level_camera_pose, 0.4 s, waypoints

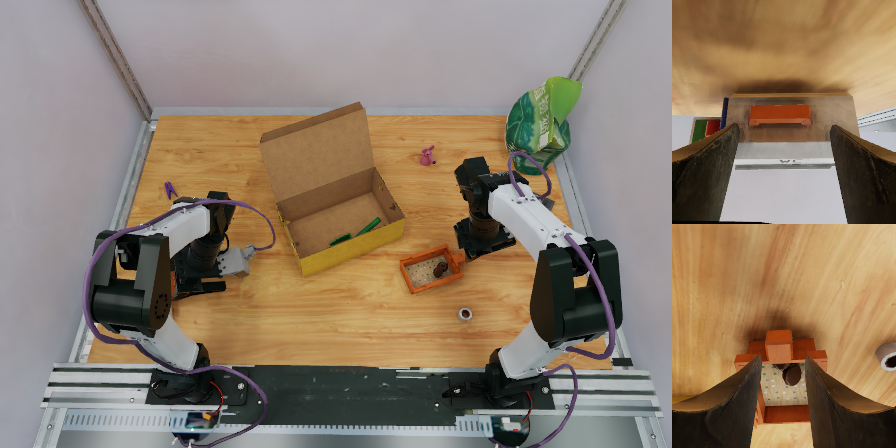R 279 886 439, 25 97 6, 26 -1 -97, 37. L -364 910 378, -41 90 -15, 30 -3 -95, 71. Camera 956, -1 87 50, 100 1 0
R570722360525597506526499403037 L409727345459590485530497405071

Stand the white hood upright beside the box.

R570722360525597506525499403037 L408731345462592487531500405072
